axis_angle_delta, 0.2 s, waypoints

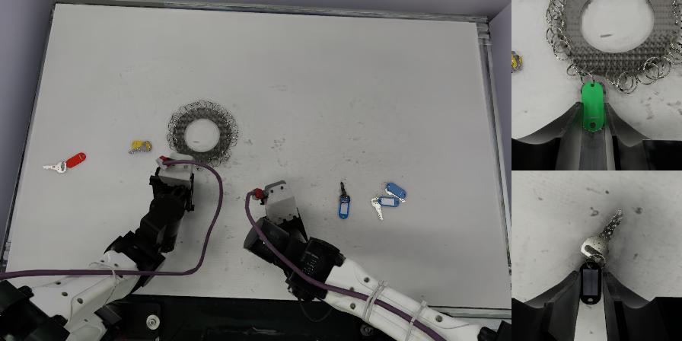R 177 -49 23, 39 11 -91, 35 -94 4, 21. L 312 185 29, 89 -5 -46, -11 -99 -11, 21. Camera 158 17 767, 22 0 -97, 4 -100 1

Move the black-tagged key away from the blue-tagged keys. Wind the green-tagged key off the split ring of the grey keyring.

right position: 1.2 1.9 0.1; rotation: 0.75 -0.64 -0.15 4.1; gripper: 0.0
left position: 0.9 -2.1 3.0; rotation: -0.54 -0.57 -0.62 9.3; gripper: 0.0
